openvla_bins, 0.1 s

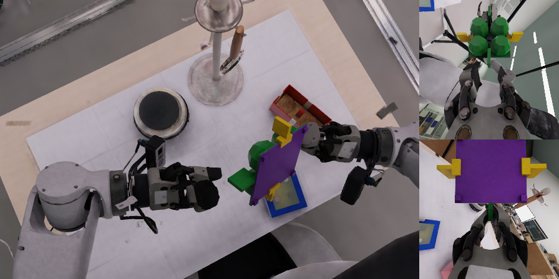R 177 2 803, -100 -6 -3, 7 -75 -66, 8. L 8 75 702, 98 -8 19, 7 -75 -66, 36. Camera 1024, 0 -18 -98

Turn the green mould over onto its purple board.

128 128 128 128 128 128 0 133 128 129 128 128 128 76
